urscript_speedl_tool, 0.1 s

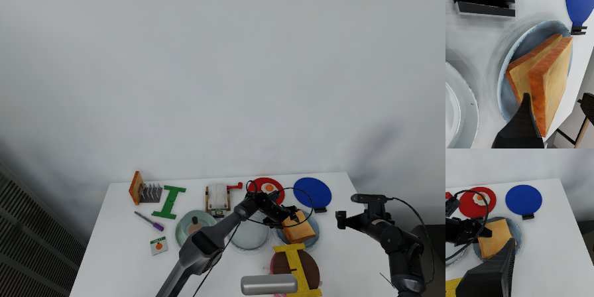R 406 697 381, 6 71 70, 100 -1 -7, 98. L 244 889 459, 64 77 0, 77 -64 5, 65. Camera 959, -2 71 70, 100 2 0

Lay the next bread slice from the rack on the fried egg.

speedl(in_tool([0.000, 0.000, 0.000, 0.00, 0.00, 0.00]), a=5) # right
rq_move(2) # right
speedl(in_tool([-0.017, -0.058, -0.028, 0.09, -0.01, 0.00]), a=5) # left
rq_move(89) # left
